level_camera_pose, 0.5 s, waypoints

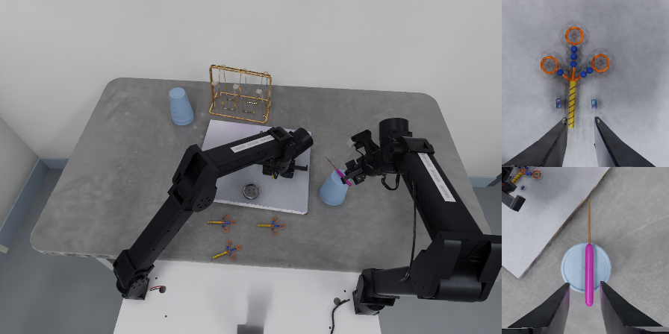R 293 687 460, -24 89 39, 87 1 50, 23. L 99 810 534, 2 96 29, 99 2 -14, 20. Camera 853, 1 82 57, 100 -2 0
R573672365476589539587501550023 L525703383502596529599502486020

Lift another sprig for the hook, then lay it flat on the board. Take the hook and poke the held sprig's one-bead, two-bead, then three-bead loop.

R573672365476589539587501550024 L519701361521596517559502419020
